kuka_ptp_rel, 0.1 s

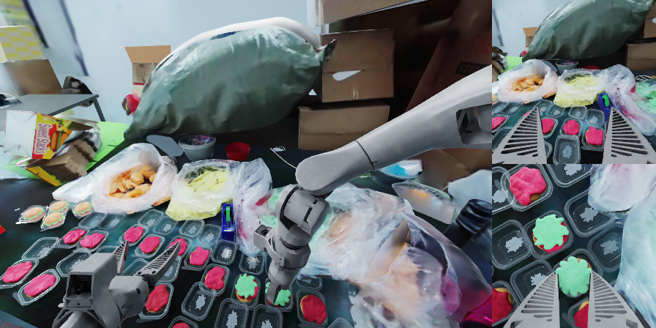R joints 55 -29 -130 -121 138 -37 -41, 330 -64 46, 2 3 -100, 75 -66 0, 55. L joints 128 -3 -9 -164 -6 16 -6, 348 262 223, 94 0 -34, 0 -100 0, 119. Base. Camera 47 26 659, 84 1 -54, 1 -100 0

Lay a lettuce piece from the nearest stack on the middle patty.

R: PTP_REL {A1 -0.03, A2 0.00, A3 -0.04, A4 0.00, A5 -0.04, A6 0.05, A7 -0.04}
R: GRIP(53.1)
L: GRIP(119.2)
